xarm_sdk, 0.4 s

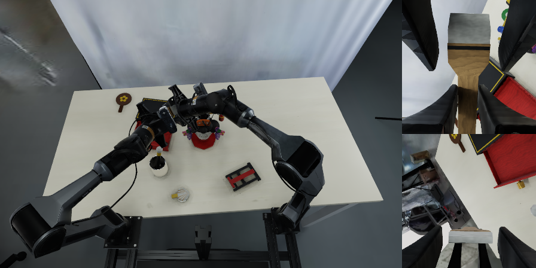R 323 90 306, 35 70 -62, -54 -39 -74, 51. L 316 130 290, 84 -20 -50, -54 -39 -75, 17. Camera -161 4 934, 53 -2 -85, -5 -100 -1
right.set_servo_cartesian([322.5, 89.9, 306.3, -129.9, 14.4, -37.9])
right.set_gripper_position(436)
left.set_servo_cartesian([316.0, 129.6, 290.0, -123.9, -25.9, -87.2])
left.set_gripper_position(147)

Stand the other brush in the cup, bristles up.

right.set_servo_cartesian([322.8, 90.1, 306.3, -129.8, 14.4, -38.0])
right.set_gripper_position(374)
left.set_gripper_position(17)
